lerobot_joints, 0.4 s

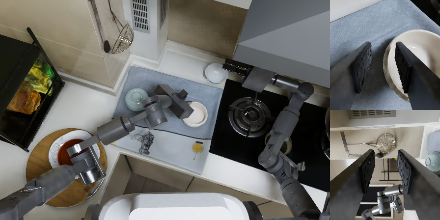R joints 136 -87 -50 -55 67 103 7, 624 -245 287, 35 94 4, -2 5 -100, 28. L joints -121 -105 154 -78 -12 66 -20, 566 -100 83, 38 -51 -77, -76 -64 5, 28. Camera 12 32 1244, 40 -3 -92, -2 -100 2
{"right_j1.pos": 136.3, "right_j2.pos": -87.4, "right_j3.pos": -49.8, "right_j4.pos": -55.0, "right_j5.pos": 67.0, "right_j6.pos": 103.2, "right_j7.pos": 7.1, "right_grip.pos": 30, "left_j1.pos": -121.2, "left_j2.pos": -104.9, "left_j3.pos": 153.6, "left_j4.pos": -77.9, "left_j5.pos": -11.8, "left_j6.pos": 66.0, "left_j7.pos": -20.4, "left_grip.pos": 30}

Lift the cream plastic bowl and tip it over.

{"right_j1.pos": 136.1, "right_j2.pos": -87.7, "right_j3.pos": -49.9, "right_j4.pos": -55.1, "right_j5.pos": 66.9, "right_j6.pos": 103.1, "right_j7.pos": 7.2, "right_grip.pos": 30, "left_j1.pos": -120.6, "left_j2.pos": -105.0, "left_j3.pos": 153.7, "left_j4.pos": -76.6, "left_j5.pos": -11.2, "left_j6.pos": 64.6, "left_j7.pos": -20.2, "left_grip.pos": 30}
